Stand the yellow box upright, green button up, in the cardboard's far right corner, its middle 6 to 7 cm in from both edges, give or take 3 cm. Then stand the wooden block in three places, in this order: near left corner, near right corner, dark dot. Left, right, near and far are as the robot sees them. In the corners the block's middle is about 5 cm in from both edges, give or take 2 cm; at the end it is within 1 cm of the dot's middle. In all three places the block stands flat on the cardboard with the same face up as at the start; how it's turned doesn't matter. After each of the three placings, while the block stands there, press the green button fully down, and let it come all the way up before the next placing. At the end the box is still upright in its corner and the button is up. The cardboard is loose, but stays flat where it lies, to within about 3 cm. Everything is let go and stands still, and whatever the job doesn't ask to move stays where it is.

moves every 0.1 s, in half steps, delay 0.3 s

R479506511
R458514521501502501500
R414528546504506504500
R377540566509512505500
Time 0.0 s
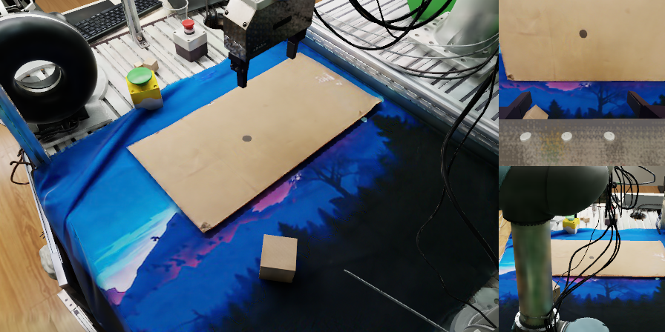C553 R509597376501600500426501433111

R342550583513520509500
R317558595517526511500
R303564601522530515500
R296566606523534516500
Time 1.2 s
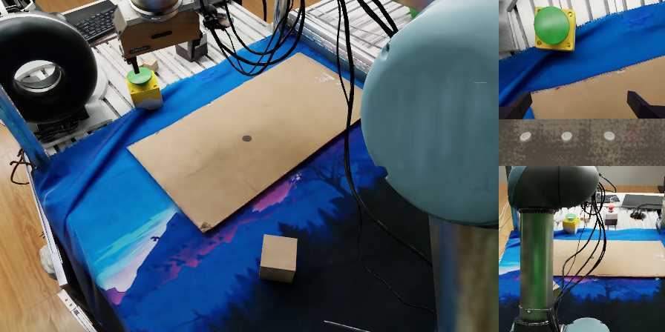C553 R452617407491597522409501459111

R456544530504506504500
R475528518
R486516509
R493508505
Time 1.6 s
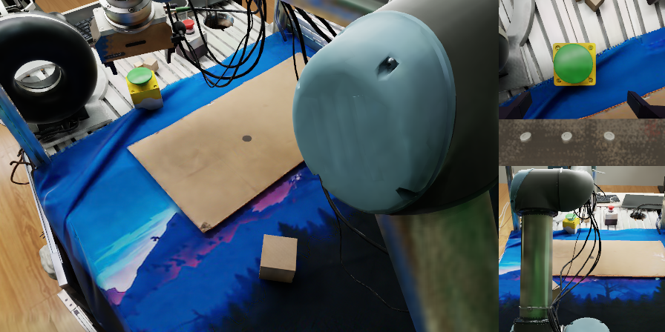C553 R440625414490596526407500464111

R496504502
hold
hold
hold
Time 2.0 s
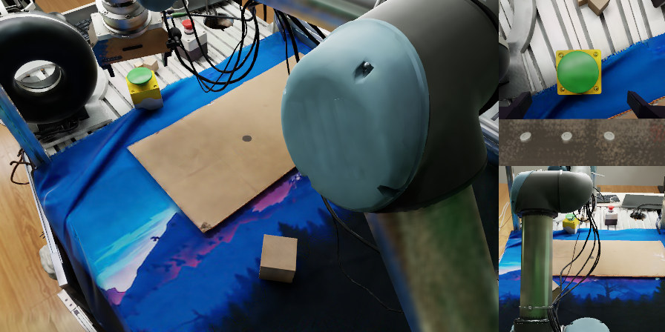C553 R439627415490596527406500465111

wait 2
R499522504
R496544510
R492576520
R490604526
R490604529
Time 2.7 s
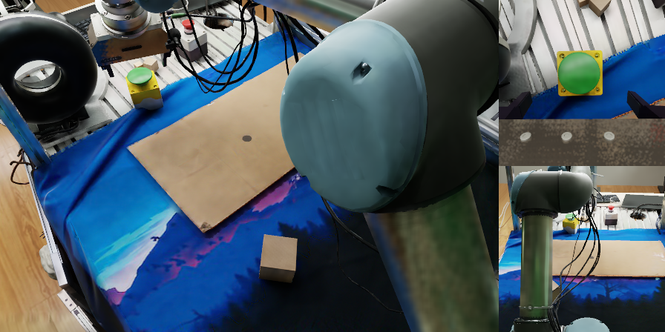C553 R438628415489596527406500465111

R491600527
R494578521
R496560516
R499540510
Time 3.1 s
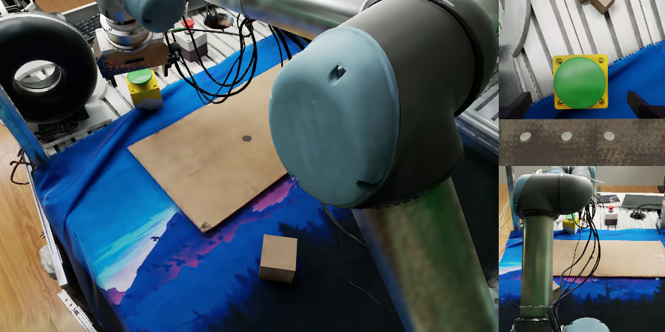C553 R437639418489596527406500465111

R500524506
R502514504500500500460
R501508501500500500460
R501506501500500500460
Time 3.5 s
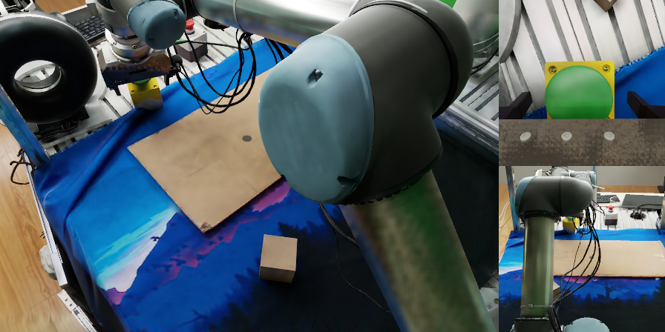C553 R436646420490596527406500465111

R501504501500500500460
R501504501499500499460
R503504500499500499460
R503504500499500499460
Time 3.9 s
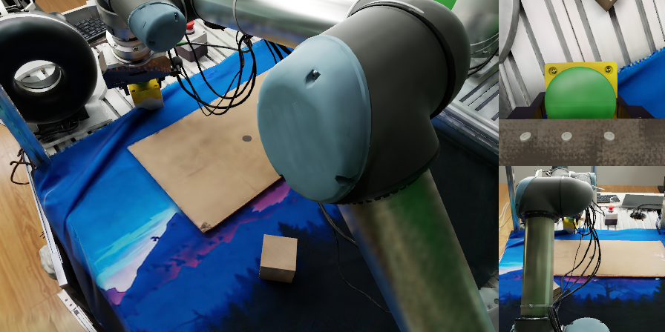C553 R436646420489596528406500465071

R501484499
R501466499
R501442499
R499420501
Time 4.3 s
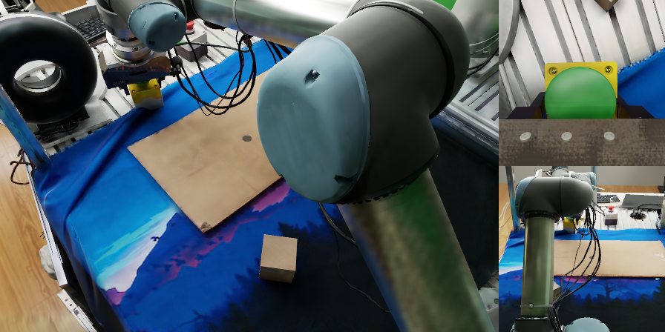C553 R436646420489596527406500465071

R499420501
R499426501
R499446501
R500462500
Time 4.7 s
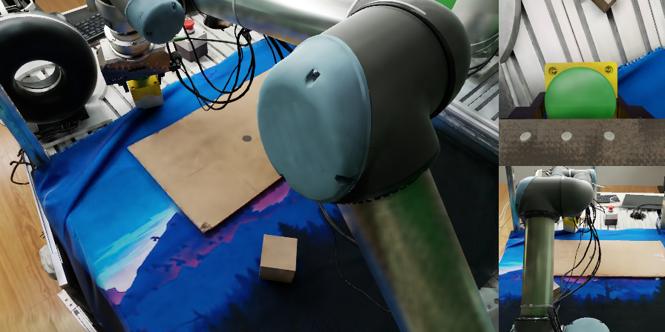C553 R437641420490596527406500465071

R499474501
R499480501
R499484501
R499486501
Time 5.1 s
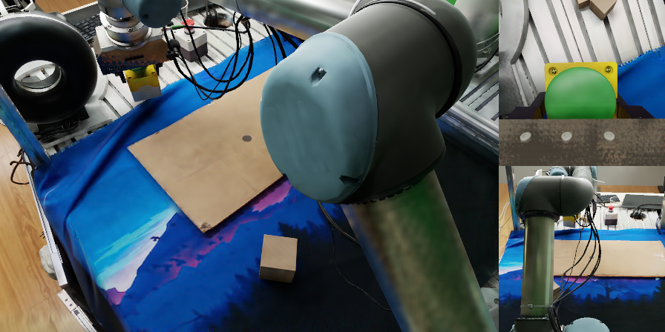C553 R437637420490596527406500465071

R500488500
R500490500
R499494499
hold
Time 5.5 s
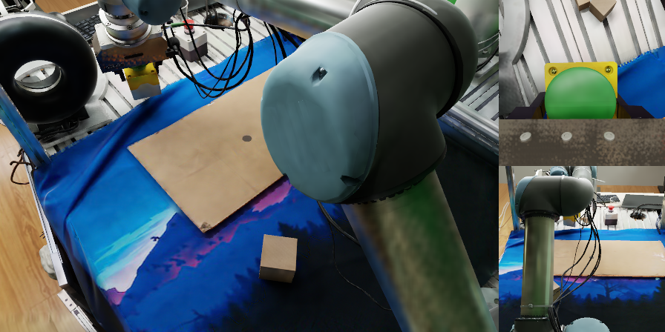C553 R436635420490596527406500465071

hold
hold
hold
hold
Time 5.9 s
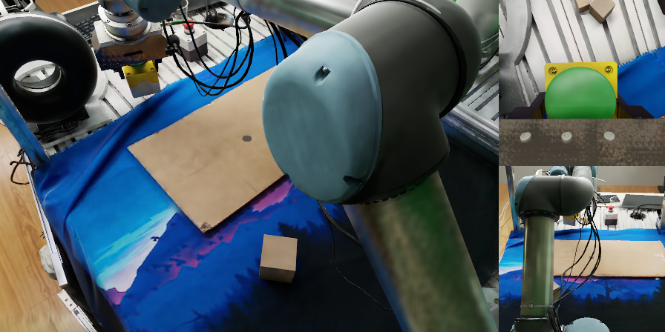C553 R436634420490596527406500465071

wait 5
R523502508
R544502514500498500490
R587502529500494500490
R623496540501492501490
R659494552501488501490
R685496559501484501490
R703496563500480500490
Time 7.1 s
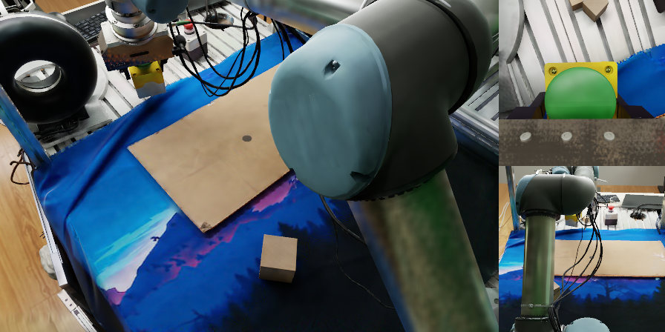C553 R443635422490596527407500464071

R712496565500476500490
R716496566500474500490
R718496568500472500490
R719494566501472501490
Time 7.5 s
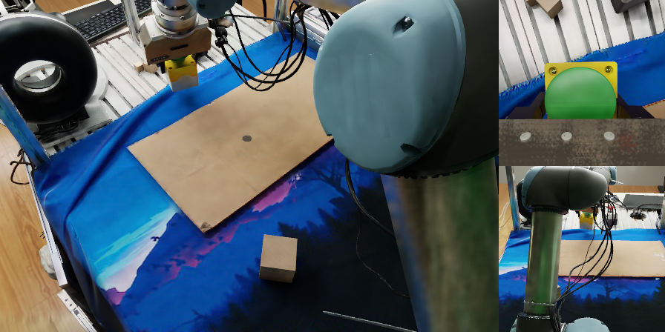C553 R465635430488596526410500457071

R719494566503472500490
R719494566503472500490
R719496566503472500490
R714500567500476500490
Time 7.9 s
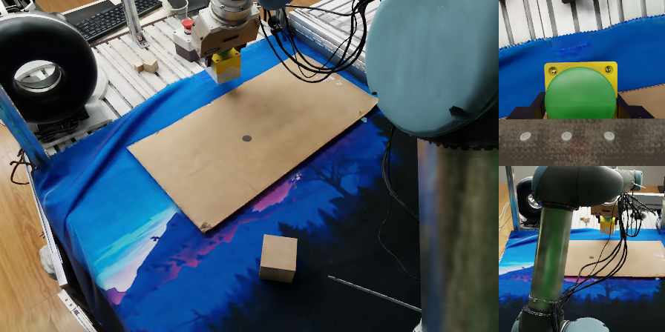C553 R491635438485596524415500447071

R708504564500478500490
R688516556500482500490
R668528549500486500490
R627542536500490500490
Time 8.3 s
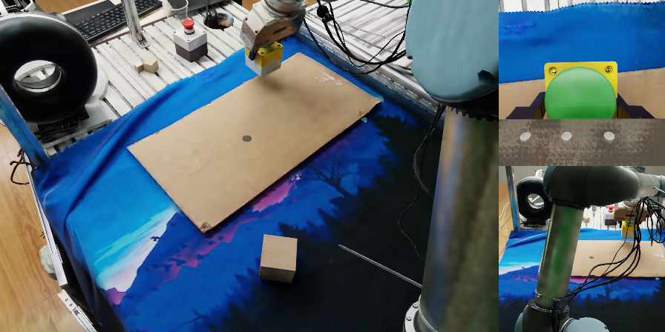C553 R517635446482596523421500438071

R590554526
R556554516
R532550510
R517536505
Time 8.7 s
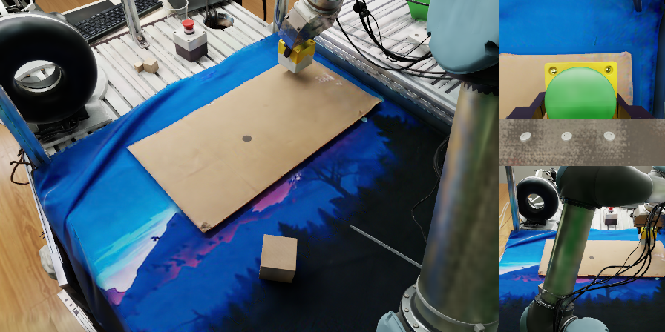C553 R535638452481596522425500434071

R509522502
R504514501
R503508500
R503504500
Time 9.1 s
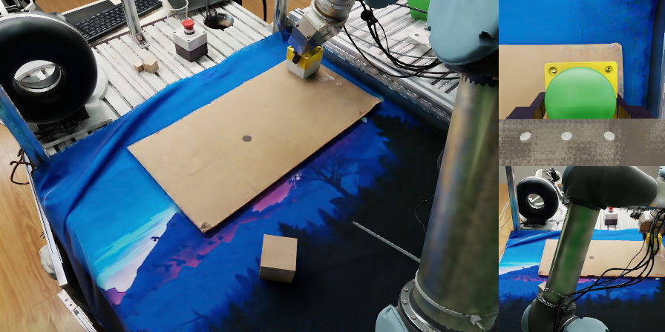C553 R539643453481596522426500433071

R501504499
hold
hold
R501502499500502500523
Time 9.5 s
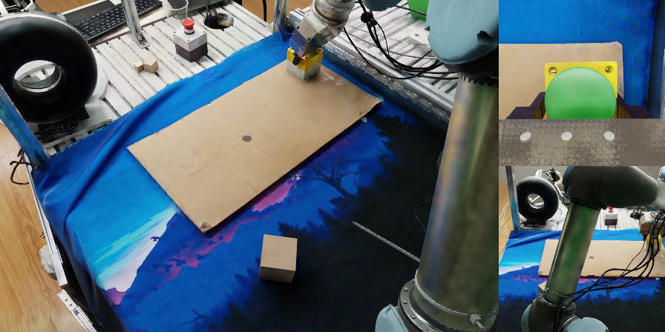C553 R539644453481596522426500433071

R501502499500502500523
R501478499500500500521
R501450501500500500505
R500412497
R500376494
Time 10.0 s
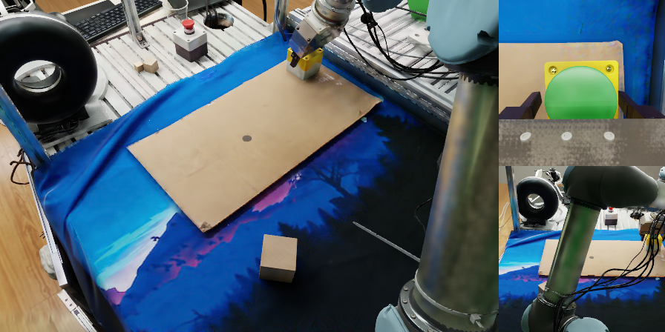C553 R539645453481596522425500434092

R491372454501496499500
R484376414500492497500
R475404362498488496518
R467430320495482493518
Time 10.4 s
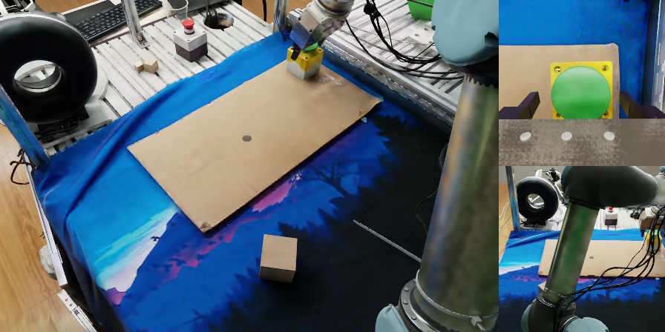C553 R539635452481596521425500433093

R463458289495478490512
R461476274494474489500
R460486264492470488500
R459494261492466488500
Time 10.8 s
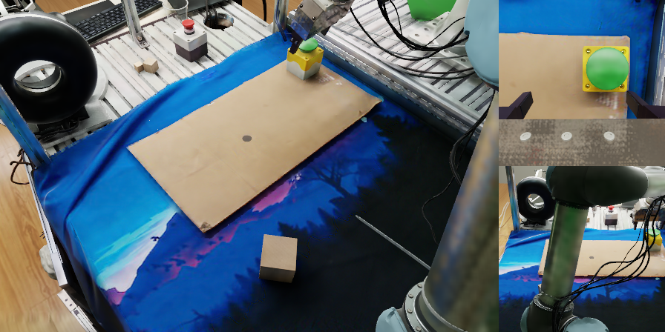C553 R536624435481596520429501429110

R461496260492464485500
R461498260492462485500
R461498260492462485500
R461500260492460485500
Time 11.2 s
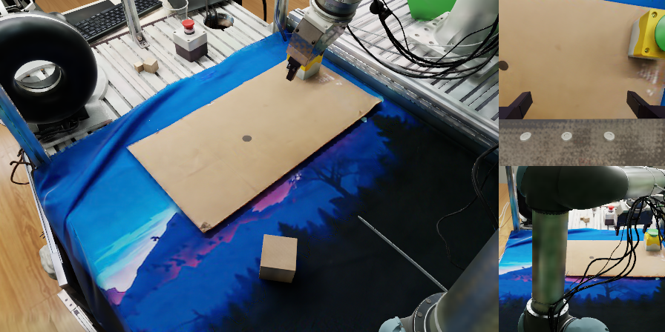C553 R531622407484598514439502421110

R461500260492460485500
R461500260492460485500
R464500259492462485500
R464498259492462485500
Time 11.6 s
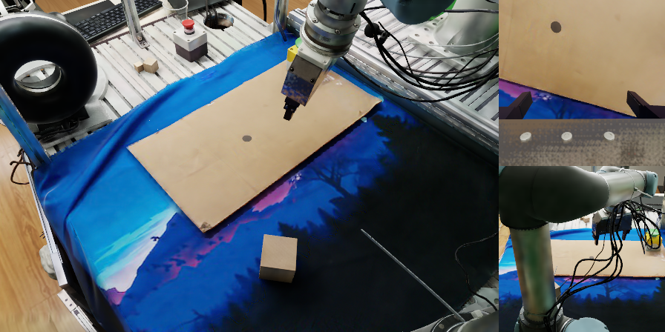C553 R526622379489599509452503412110

R464500259492466485500
R462502261492466488500
R466516275494472489500
R469530289495474490500
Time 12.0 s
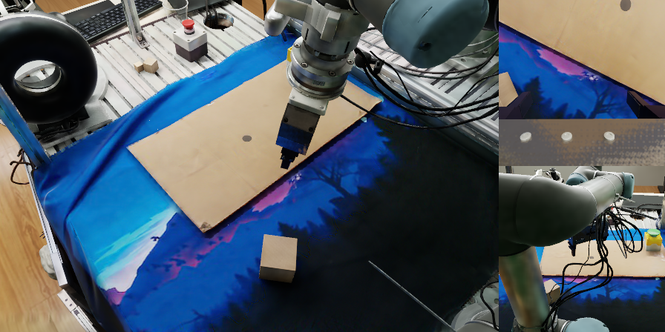C553 R521622350494600504467502406110

R476552325497480492500
R482568361497484494500
R489570406497488494500
R492568441498492496500
